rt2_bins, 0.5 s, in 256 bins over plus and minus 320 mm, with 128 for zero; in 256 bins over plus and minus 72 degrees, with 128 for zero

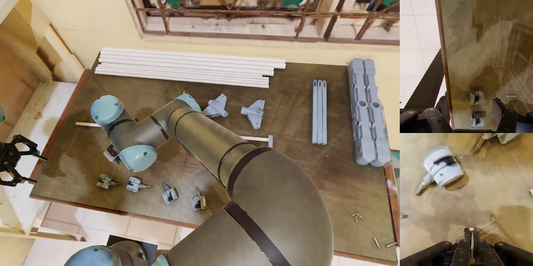R 351 303 37, 0 0 -100, 54 84 0, 5. L 215 562 171, 0 -42 -91, 100 -2 1, 65. Camera 102 -15 811, 42 17 -89, 19 -98 -9

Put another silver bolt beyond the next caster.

0 128 129 123 128 128 128 255 128 128 128 128 128 128 64
